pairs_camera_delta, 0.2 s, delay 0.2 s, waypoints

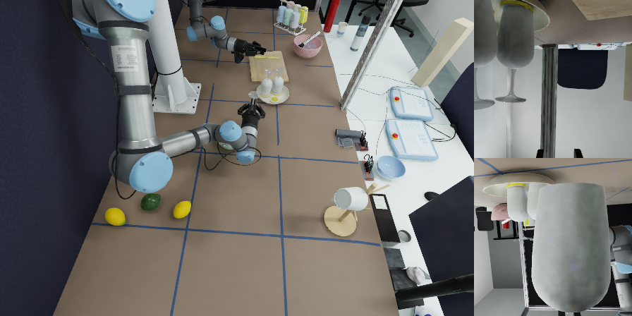R 78 -271 1161, 15 -87 48, -99 -15 2, 10. L 153 -623 1418, 91 33 -25, 41 -74 54, 32. Camera 1004, 1 -57 -82

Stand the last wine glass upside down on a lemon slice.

R: position x=+113 y=-90 z=+86 rotation rx=-1.2 ry=-3.4 rz=-8.7 grip=-10 | L: position x=+0 y=-1 z=+0 rotation rx=+0.1 ry=+0.3 rz=+0.7 grip=-1
